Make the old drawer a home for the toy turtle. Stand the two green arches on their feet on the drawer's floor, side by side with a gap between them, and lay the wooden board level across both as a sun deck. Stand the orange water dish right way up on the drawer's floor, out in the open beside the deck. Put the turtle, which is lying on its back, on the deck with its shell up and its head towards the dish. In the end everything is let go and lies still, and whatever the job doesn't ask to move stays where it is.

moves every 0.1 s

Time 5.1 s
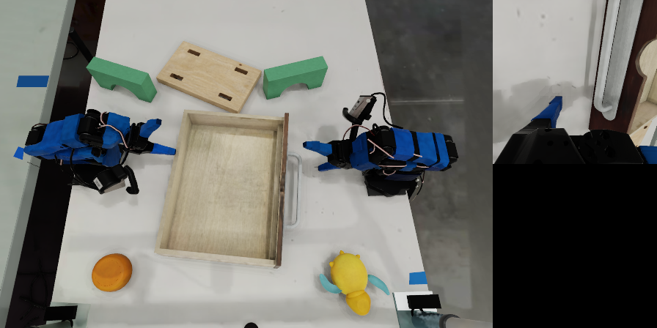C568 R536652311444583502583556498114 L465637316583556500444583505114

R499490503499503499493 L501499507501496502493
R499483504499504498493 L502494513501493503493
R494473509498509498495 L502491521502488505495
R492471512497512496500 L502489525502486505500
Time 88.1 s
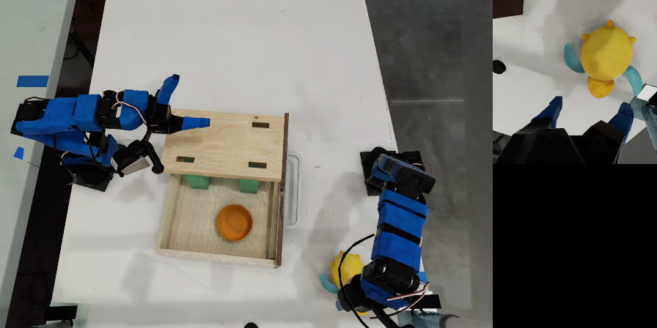C568 R544640244489596475405482474066 L485607317599515501485599494100

R509503499502495499500
R509504499503496499500
R509504499503496499500
R506503500502497499500
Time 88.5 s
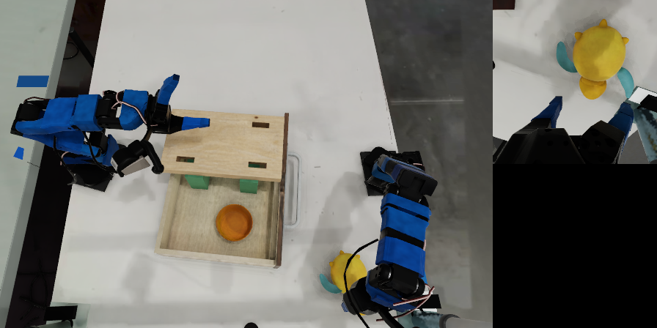C568 R547641244491597478406484469066 L485607317599515501485599494100

R503501500
R502501500
R502500500
R502500499
R503501499
R502501500
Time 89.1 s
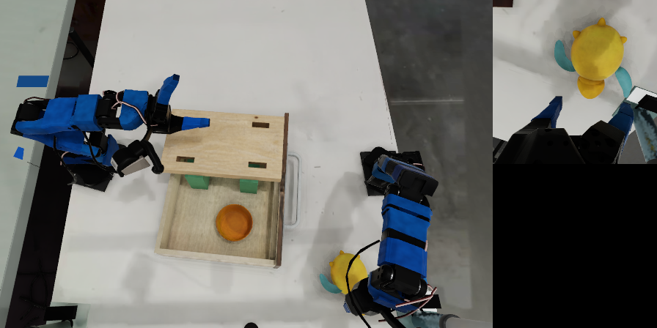C568 R548642244491597478407484468066 L485607317599515501485599494100

hold
hold
R501509500502499499492
R502519500506499498492
R502525500507499497495
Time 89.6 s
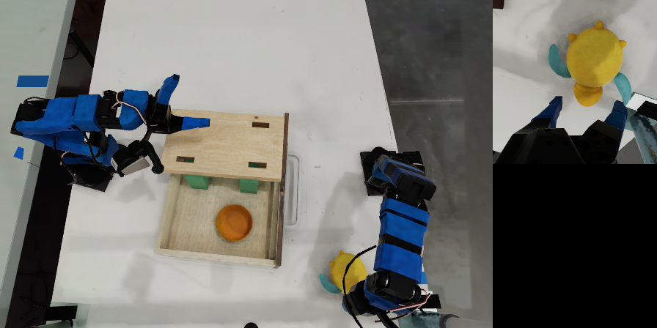C568 R548647244494599485407489466059 L485607317599515501485599494100

R501521500505500498500
R500513499
R500511499502500499500
R501512500
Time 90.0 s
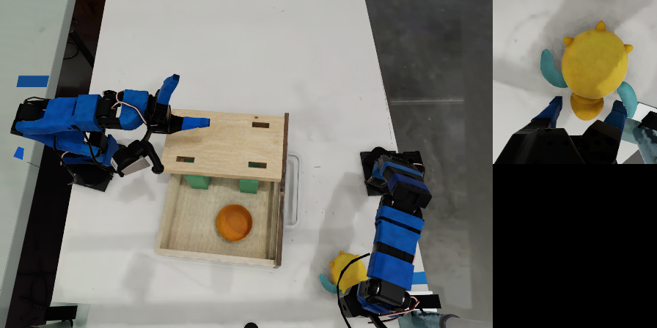C568 R548653244496599489406492466059 L485607317599515501485599494100

R501511500502500499500
R501509500
R499506499
R502504500501499499482
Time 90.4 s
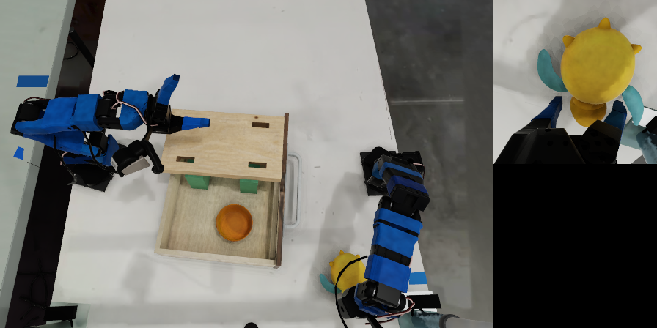C568 R548655244496599489406492466056 L485607317599515501485599494100

R505503502503499499482
R506501502503498499471
R505501503503499499480
R503501502502499499483
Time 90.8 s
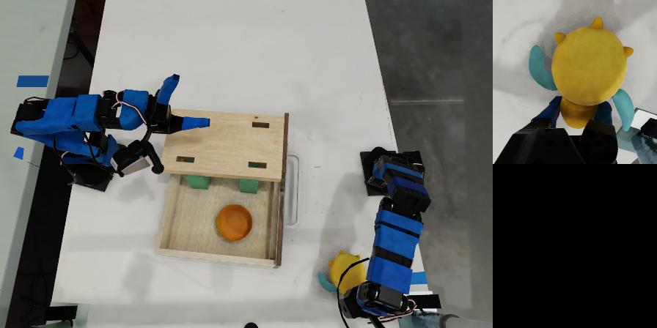C568 R550656244497600492407494464042 L485607317599515501485599494100

R502501501501499499483
R502501501501500500483
hold
hold
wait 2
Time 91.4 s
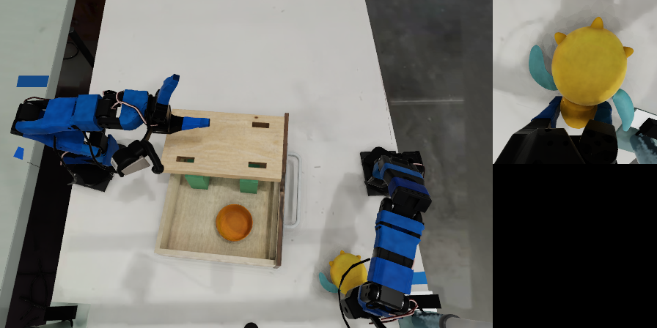C568 R550656244497600492407494463042 L485607317599515501485599494100

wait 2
R500491500498498501490 L500502500497500499500
R500482500495497502490 L501502501495499498500
R498471499490496504490 L502503502492498497500
R496464499487496506490 L502504503489498497500
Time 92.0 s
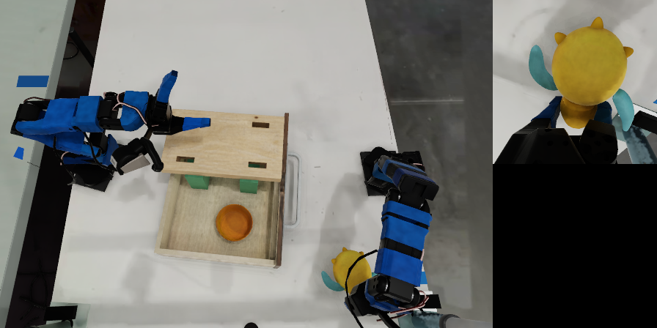C568 R551648245495599485409489460042 L486607317599510502490598485100

R496474499491497504490 L501505502492498499500
R489476501490501505490 L502505502493499499500
R483471503487503507490 L502505503491499498500
R484472502487503507490 L502506503493499499500
